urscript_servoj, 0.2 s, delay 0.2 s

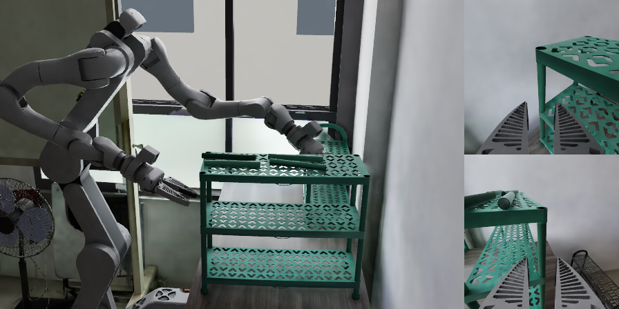R joints -135 -13 -7 -143 4 12 -25, 253 -268 344, 90 -20 -38, -22 -98 0, 52. L joints 19 15 29 -80 -18 39 -17, 748 -30 345, 68 -55 -48, -63 -78 0, 52. Camera 538 -1770 1049, -9 94 -34, 100 10 0
servoj([-2.3503, -0.2211, -0.1303, -2.4966, 0.0618, 0.2082, -0.4440]) # right
rq_move(144) # right
servoj([0.3285, 0.2672, 0.4979, -1.4021, -0.3198, 0.6869, -0.3053]) # left
rq_move(145) # left

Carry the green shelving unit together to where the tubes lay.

halt
